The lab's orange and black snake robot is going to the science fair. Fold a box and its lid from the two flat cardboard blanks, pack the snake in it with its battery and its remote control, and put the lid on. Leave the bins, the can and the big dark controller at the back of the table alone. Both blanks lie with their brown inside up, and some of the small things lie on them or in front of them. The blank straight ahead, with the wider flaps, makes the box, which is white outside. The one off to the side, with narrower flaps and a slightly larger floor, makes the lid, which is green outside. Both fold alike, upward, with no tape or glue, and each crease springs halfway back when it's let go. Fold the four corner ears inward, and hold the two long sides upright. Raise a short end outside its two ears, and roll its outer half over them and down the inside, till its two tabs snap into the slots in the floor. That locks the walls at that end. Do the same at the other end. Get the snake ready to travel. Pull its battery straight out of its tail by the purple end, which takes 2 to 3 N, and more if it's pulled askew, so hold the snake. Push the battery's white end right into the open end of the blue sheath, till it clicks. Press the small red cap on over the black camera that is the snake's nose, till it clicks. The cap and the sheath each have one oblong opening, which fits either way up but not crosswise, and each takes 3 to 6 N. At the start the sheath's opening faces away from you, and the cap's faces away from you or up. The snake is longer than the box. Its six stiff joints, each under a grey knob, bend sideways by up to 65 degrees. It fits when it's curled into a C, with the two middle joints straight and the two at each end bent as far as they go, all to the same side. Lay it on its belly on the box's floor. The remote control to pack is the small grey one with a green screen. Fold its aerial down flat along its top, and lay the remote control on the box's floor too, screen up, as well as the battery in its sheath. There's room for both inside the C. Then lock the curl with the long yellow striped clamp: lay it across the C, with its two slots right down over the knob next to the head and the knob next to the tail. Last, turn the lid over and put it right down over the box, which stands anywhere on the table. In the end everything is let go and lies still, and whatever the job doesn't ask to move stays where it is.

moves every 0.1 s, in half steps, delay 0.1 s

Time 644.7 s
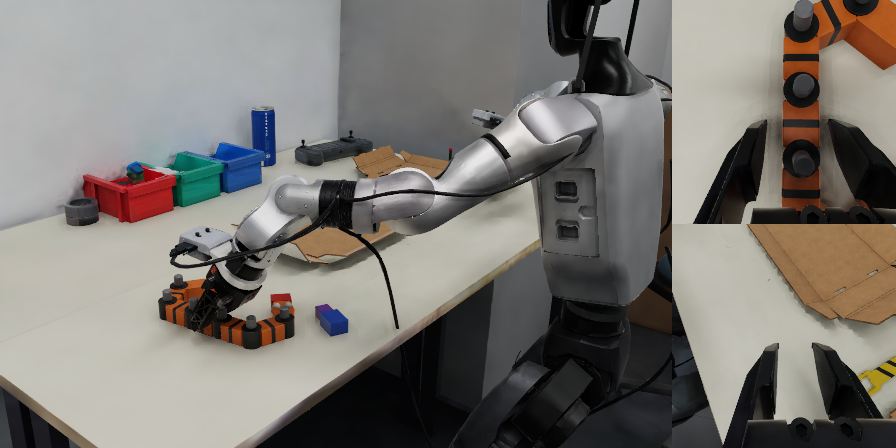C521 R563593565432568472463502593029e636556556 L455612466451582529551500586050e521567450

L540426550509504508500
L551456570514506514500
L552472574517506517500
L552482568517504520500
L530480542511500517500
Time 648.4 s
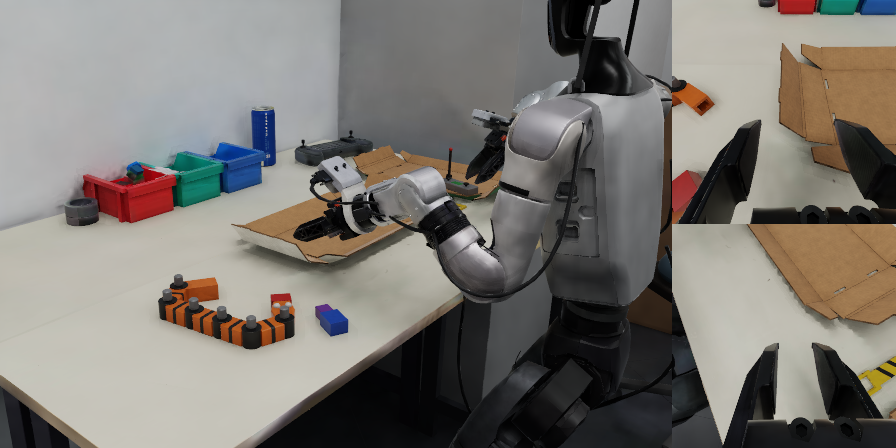C521 R563593565432568472463502593029e636556556 L488598510431545556562498578060e547592455

L454556536482498479500
L455564533481498477500
L475548521486500483500
L492524509492500491500
L501500507499500498480
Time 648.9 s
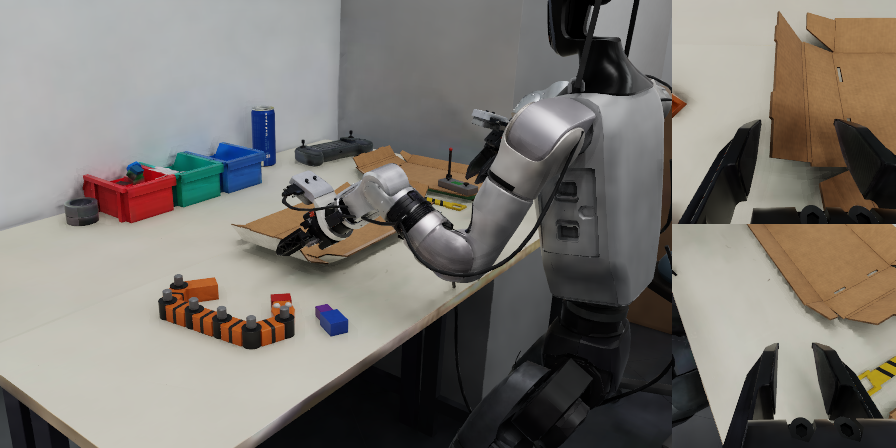C521 R563593565432568472463502593029e636556556 L481608517437559550561498579060e539589463

L502492512500500500480
L503492510498500501469
L503490510500500503479
R470504499500498500500 L502490509501500502469
R441506495500494500500 L499490508501502502479
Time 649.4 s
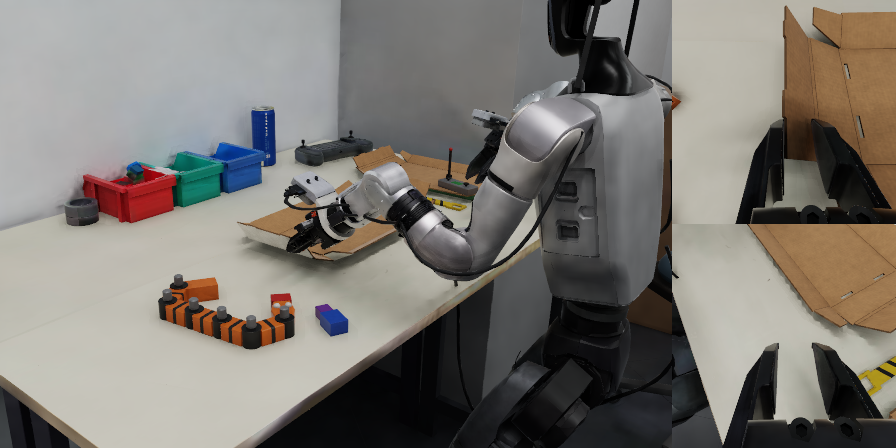C521 R562593565432568471463502593029e634557556 L482608518438560550561498579015e539589464

R436514496500494497500 L497494503498500501492
R445528497498496491511 L498494504
R441528498498496491511 L498494504
R442522499499494493506 L498494504
R440524500501494492511 L513494497501510502499
